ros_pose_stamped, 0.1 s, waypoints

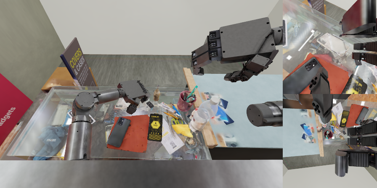R 385 -253 361, 20 -16 -97, -63 -78 0, 61, tips -59 -57 142, -75 -126 141, -52 -147 140, -6 -90 64. L 447 40 80, -14 26 -95, 87 -43 -25, 95, tips -59 61 142, -79 166 130, -58 193 128, -11 105 32. Base. Head 0 50. Camera 58 -1 632, 64 0 -77, 0 -100 0
right_pose: {position: {x: 0.3853, y: -0.2533, z: 0.3606}, orientation: {x: 0.935, y: -0.330, z: 0.125, w: 0.044}}
right_gripper: {position: 0.0610}
right_thumb: {thumb_x: -0.0587, thumb_y: -0.0569, thumb_z: 0.1424}
right_index: {index_x: -0.0749, index_y: -0.1260, index_z: 0.1413}
right_middle: {middle_x: -0.0521, middle_y: -0.1467, middle_z: 0.1402}
right_ring: {ring_x: -0.0055, ring_y: -0.0899, ring_z: 0.0639}
left_pose: {position: {x: 0.4470, y: 0.0402, z: 0.0803}, orientation: {x: -0.845, y: -0.513, z: -0.009, w: 0.151}}
left_gripper: {position: 0.0949}
left_thumb: {thumb_x: -0.0591, thumb_y: 0.0613, thumb_z: 0.1417}
left_index: {index_x: -0.0795, index_y: 0.1661, index_z: 0.1303}
left_middle: {middle_x: -0.0584, middle_y: 0.1935, middle_z: 0.1283}
left_ring: {ring_x: -0.0112, ring_y: 0.1048, ring_z: 0.0318}
base: {forward: 0.0000, left: 0.0000, turn_left: 0.000}
head: {pan: 0.000, tilt: 0.870}

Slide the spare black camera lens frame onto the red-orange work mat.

right_pose: {position: {x: 0.3853, y: -0.2531, z: 0.3606}, orientation: {x: 0.936, y: -0.328, z: 0.121, w: 0.041}}
right_gripper: {position: 0.0636}
left_pose: {position: {x: 0.4463, y: -0.0009, z: 0.0752}, orientation: {x: -0.847, y: -0.509, z: -0.006, w: 0.155}}
left_gripper: {position: 0.0979}
left_thumb: {thumb_x: -0.0590, thumb_y: 0.0617, thumb_z: 0.1416}
left_index: {index_x: -0.0791, index_y: 0.1655, index_z: 0.1303}
left_middle: {middle_x: -0.0580, middle_y: 0.1928, middle_z: 0.1284}
left_ring: {ring_x: -0.0111, ring_y: 0.1048, ring_z: 0.0322}
head: {pan: 0.000, tilt: 0.867}
